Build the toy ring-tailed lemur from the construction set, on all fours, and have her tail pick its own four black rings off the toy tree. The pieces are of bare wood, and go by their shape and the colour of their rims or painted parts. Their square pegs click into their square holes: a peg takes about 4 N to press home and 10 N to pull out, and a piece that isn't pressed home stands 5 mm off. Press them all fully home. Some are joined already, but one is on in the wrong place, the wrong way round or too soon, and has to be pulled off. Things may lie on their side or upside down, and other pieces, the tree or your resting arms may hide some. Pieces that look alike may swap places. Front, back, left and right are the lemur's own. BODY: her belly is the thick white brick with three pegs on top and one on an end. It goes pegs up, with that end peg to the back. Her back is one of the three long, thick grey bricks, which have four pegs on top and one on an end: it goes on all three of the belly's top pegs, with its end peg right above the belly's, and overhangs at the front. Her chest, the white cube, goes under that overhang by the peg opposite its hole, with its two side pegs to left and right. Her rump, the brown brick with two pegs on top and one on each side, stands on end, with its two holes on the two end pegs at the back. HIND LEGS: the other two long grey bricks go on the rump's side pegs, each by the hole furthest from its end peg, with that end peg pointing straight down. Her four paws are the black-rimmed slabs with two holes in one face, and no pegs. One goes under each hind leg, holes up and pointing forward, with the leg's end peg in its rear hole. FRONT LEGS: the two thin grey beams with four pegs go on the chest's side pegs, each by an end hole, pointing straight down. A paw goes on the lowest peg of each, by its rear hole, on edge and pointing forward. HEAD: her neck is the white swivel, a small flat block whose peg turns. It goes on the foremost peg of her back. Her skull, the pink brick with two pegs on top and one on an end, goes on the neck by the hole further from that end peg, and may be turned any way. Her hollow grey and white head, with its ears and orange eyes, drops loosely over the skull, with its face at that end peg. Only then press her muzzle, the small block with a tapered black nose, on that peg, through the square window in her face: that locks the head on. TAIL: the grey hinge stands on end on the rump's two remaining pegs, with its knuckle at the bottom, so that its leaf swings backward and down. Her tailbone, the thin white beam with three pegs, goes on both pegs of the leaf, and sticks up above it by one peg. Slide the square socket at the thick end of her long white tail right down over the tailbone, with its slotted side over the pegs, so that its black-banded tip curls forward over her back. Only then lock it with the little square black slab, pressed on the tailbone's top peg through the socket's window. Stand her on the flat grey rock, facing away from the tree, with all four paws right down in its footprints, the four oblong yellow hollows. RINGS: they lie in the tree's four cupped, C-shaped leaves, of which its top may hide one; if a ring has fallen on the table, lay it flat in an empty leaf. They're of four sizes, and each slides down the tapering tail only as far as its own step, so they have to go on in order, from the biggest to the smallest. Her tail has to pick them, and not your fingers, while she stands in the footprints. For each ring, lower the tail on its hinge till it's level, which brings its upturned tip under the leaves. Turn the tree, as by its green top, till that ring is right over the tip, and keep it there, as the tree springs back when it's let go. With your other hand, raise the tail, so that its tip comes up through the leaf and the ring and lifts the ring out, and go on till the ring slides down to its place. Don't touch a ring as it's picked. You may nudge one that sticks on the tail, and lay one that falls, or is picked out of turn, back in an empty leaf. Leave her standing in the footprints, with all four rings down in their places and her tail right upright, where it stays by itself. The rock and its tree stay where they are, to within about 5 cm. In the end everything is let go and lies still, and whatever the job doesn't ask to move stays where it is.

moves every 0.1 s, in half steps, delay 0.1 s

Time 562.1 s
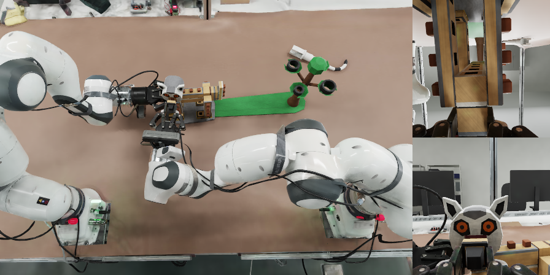C570 R467712357509501600600499491030e562647284 L471722375600502508492499600032e387612319

R497502503 L499502496
R498502505 L499502496
R498502505 L499502496
R498500505 L499502496
L499502496
L499502496
L499502496
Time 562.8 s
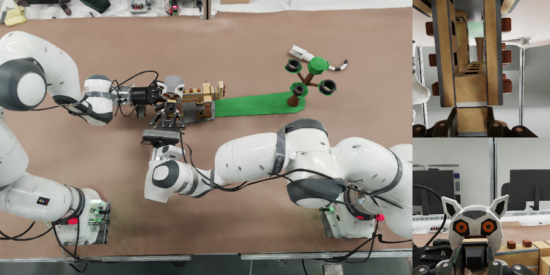C570 R467712358509501600600499491030e562647285 L471722375600502508492499600032e387612319

L499502496
L499502496
L499502496
L499502496
L499502496
R499502503 L499502496
R499502504 L499502496
R500502506 L499502496
R501502508 L499502496
R501502508 L499502496
R501502508 L499502496
R501502508 L499502496
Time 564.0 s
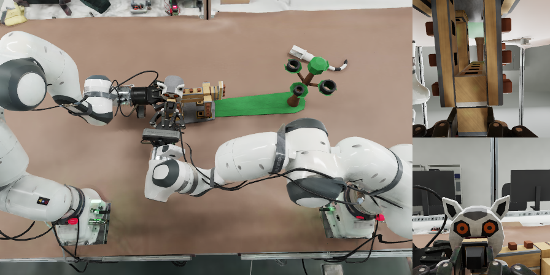C570 R467712359509501600600499491030e562647285 L471722375600502508492499600032e387612319

R501500508 L499502496
R501500508 L499502496
R500500506 L499502496
L499502496
L499502496
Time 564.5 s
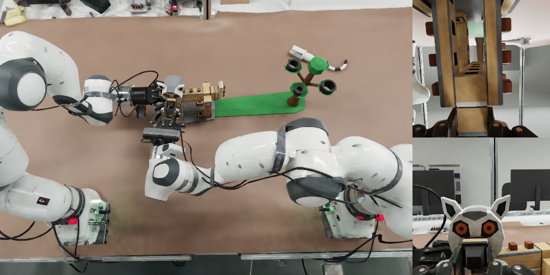C570 R467712359509502600600499491030e562647285 L471722375600502508492499600032e387612319

L499502496
L499502496
L499502496
R502498510 L500502494
R502498518500502500490 L500502489500502500490
R503498520 L500502489
R503498520 L503502484503504501490
R504498522500504500490 L503502478503506501490
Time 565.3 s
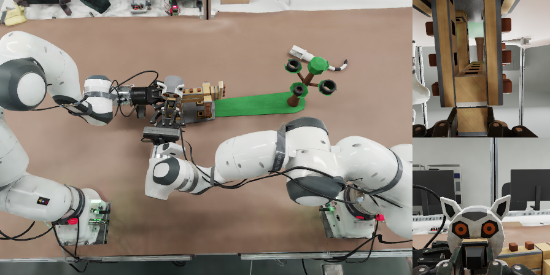C570 R467712360509502600600499491030e562647286 L471722375600502508492499600032e387612319

R505496526 L505504473503508501490
R506496528 L505504466503508501490
R507496530 L505504462503510501490
R507496530 L506504457504510501490
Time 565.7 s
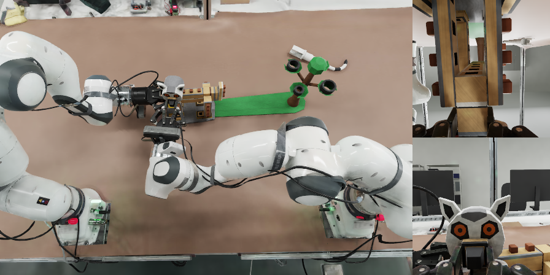C570 R467712361509501600600499491030e562647286 L471722375600502508492499600032e387612319

R507496530 L506504457504510501490
R507496530 L506504457504510501490
R507496530 L506504457504510501490
R507496530 L506504457504510501490
R507496530 L506504457504510501490
R507496530 L506504457503510501490
R507496530 L506504457503510501490
R507496530 L506504457503510501490
R507496530 L506504457503510501490
R507496530 L506504457503510501490
R507496530 L506504457503510501490
R507496530 L506504457503510501490
R504498524 L505502466503508501490
R503498520 L504502475503506501490
R502498516 L503502480
R500498513 L501502485500504500490
R498498507 L501500491500502500490
R497498503 L501500497
R497500497500502500490 L499500503500498500490
R497500497
R497500497
R497500497
R497500497
R497500497
R497500497
R497500497
R497500497
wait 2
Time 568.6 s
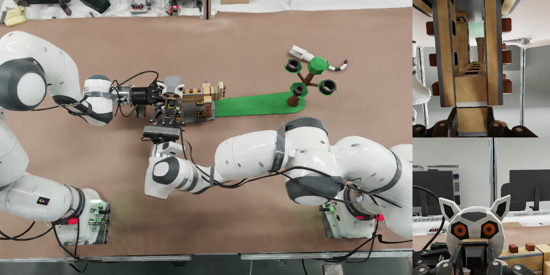C570 R467712361510501600600500490030e562648286 L471722375600502508492499600032e387612319

hold
hold
hold
hold
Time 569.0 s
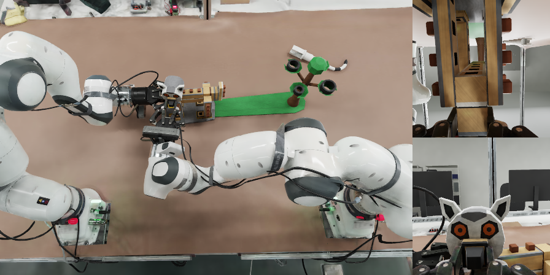C570 R467712361510501599599500490030e561649286 L471722375600502508492499600032e387612319

hold
R500498500500498500528
R500498500498498501528 L499500504
R500498500498498501528 L499500504
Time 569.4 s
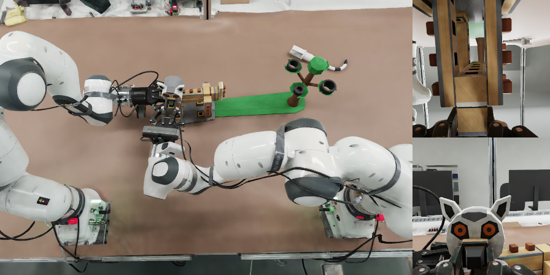C570 R467712361510501599599500490034e561649285 L471722375600502508492499600032e387612319

R500500500500498500519 L499500504
R503502503499500498506 L498500505
R506504506 L498500505
R507504508 L498500505
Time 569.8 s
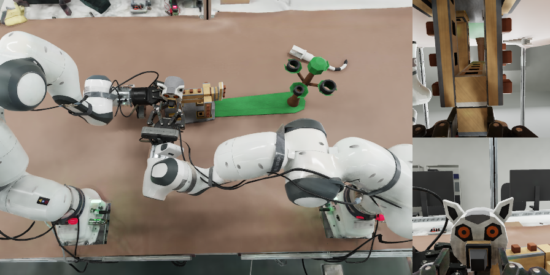C570 R466711360510501600600500490058e561649285 L472722375600502508492498600032e387612319

R509506507 L498500505
R509506507 L498500505
R509506507 L498500505
R509506507 L498500505
R509506507 L498500505
R509506507 L498500505
R508506505 L498500505
R508506504 L498500505
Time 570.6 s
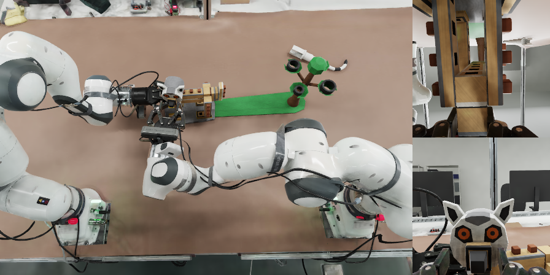C570 R466711360510501600600500490058e561649285 L472722375600502508492498600032e387612319

R507506502 L498500505
R504504501 L498500505
R504502501 L498500505
L498500505
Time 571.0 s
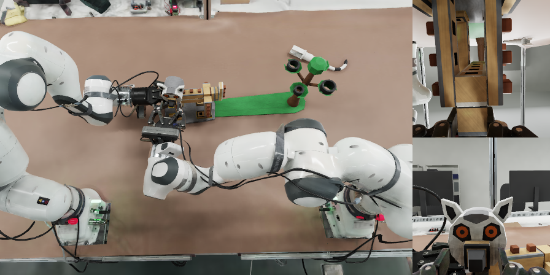C570 R466712361510501599599499490058e561649285 L472722375600502508492498600032e387612319

L498500505
L498500505
R503502503 L498500505
R504504505 L498500505
R503502503 L498500505
L498500505
L498500505
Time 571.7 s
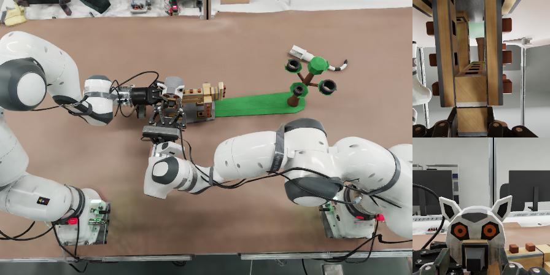C570 R467712361510501599599498490058e561649286 L472722375600502508492498600032e387612319

L498500505
L498500505
L498500505
L498500505
L498500505
R502498499499498503460 L498500505
R502498499499498503460 L498500505
R502498499499500503460 L498500505
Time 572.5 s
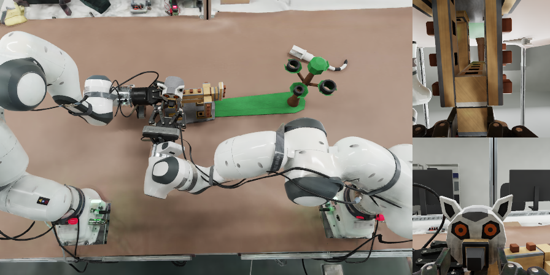C570 R467713361510502600600499490048e561649286 L472722375600502508492498600032e387612319

R503498501501500502461 L498500505
R503498501501500502470 L498500505
R501498502501500502470 L498500505
R501498502501500502470 L498500505
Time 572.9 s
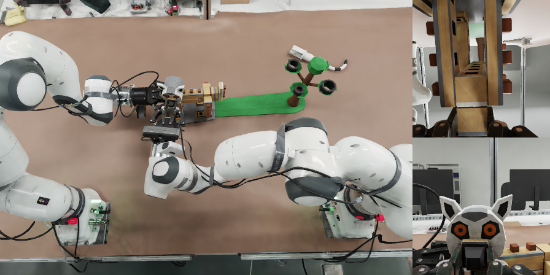C570 R467713361510502600600499490030e562648286 L472722375600502508492498600032e387612319

L498500505
L498500505
L498500505
L498500505
L498500505
L498500505
L498500505
L498500505
L498500505
L498500505
L498500505
L498500505
L498500505
L498500505
L498500505
L498500505
R503498508 L501500496500502500490
R505500515500502500490 L502502487500504500490
R505500515 L502502487
R508498521 L503502480503506501490
R510498526 L503504473503508501490
R510498528502504499490 L504504471503508501490
R512498534 L505504466503510501490
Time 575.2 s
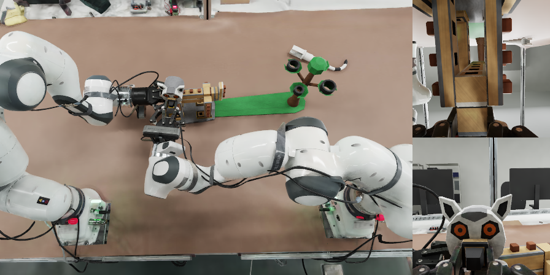C570 R467713361510502600600500490030e562648286 L472722375600502508492499600032e387612319

R514496539 L505504460503510501490
R514496539 L506504459503510501490
R516496543502506499490 L505506456504512501490
R517496547504506499490 L506506451504512501490
R517496547504506499490 L506506451504512501490
R517496547504506499490 L506506451504512501490
R517496547504506499490 L506506451504512501490
R517496547504506499490 L506506451504512501490
R517496547504506499490 L506506451504512501490
R517496547504506499490 L506506451504512501490
R517496547504506499490 L506506451504512501490
R517496547504506499490 L506506451504512501490
R517496547504506499490 L506506451504512501490
R517496547504506499490 L506506451504512501490
R512498534502504499490 L504504464503510501490
R509498524 L504504475503506501490
R508498523 L504504475503506501490
R505500515 L503502484503504501490
R503500508500502500490 L501502491500502500490
R501502502 L501502497
R500502500 L500500500
R498502494500500500490 L499500504500500500490
R496502489 L500500506
R495504487 L499500509
R495504485 L499500509
R493504481 L500500511500498500490
R493504481 L500500511
R493504481 L500500511
R493504481 L500500511
R493504481 L500500511
R493504481 L500500511
R493502481 L500500511
R493502481 L500500511
R494502483 L500500511
R494502483 L500500511
R494502483 L500500511
R496502489 L499500509
R498502494 L499500504
R498502494 L499500504
R499500498
R501500502 L501500502500500500490
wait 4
L501500502500500500522
L501500502500500500522
L501500502500500500522
L500500500500502500517
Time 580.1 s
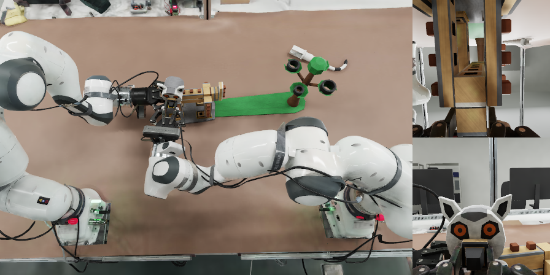C570 R467713361509503600600500491030e562648286 L471722375600502509491499600043e387612319

L502496495
L502496495
L504496494
L504496492
L504496492
L502496493
L502496493
L502496493
L502496493
L502496493
L502496493
L502496493
L502498493
L502498493
L500498494
L501498496
L501498496
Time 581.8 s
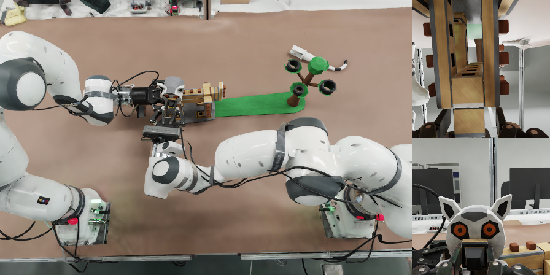C570 R467713361509502600600500491030e562648286 L472722376600502509491498600053e387612319

L501498496
L500498494
L500498494
L499500496
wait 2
L482498496
L464498494
L449498495
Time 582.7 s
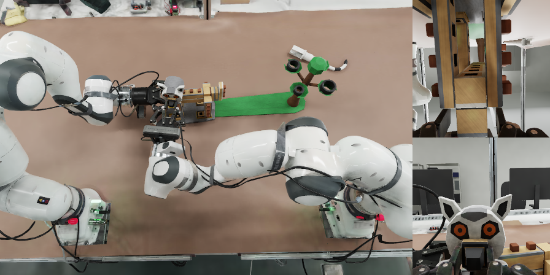C570 R467713361510502600600500490030e562648286 L471722375600502507493498600053e386612319

L438498495
L452498509497508499482
L470498522497520499482
L487498539497528499462
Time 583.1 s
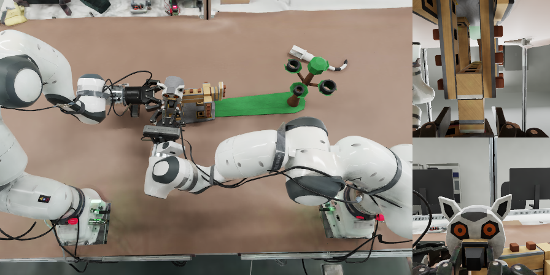C570 R467713361510502600600500490030e562648286 L464722375600502505496498600046e384613321

L497500556497532499476
L502506563495534498465
L504510563495536498480
L506500545496526499486
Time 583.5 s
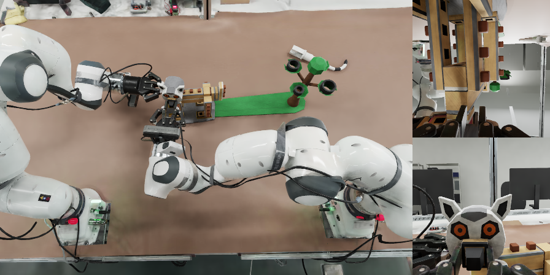C570 R467713361510502600600500490030e562648286 L463721382599501488512499599009e383618326

L508488529497514499500
L509474512498506501500
L510462498
L511454494
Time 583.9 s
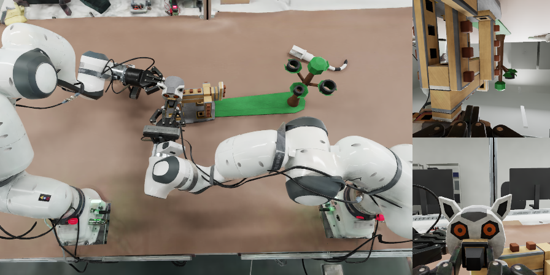C570 R467713361510502600600500490030e562648286 L463720387598500480520500598001e383623330

L512446493
L514440491
L513438489
L510452486
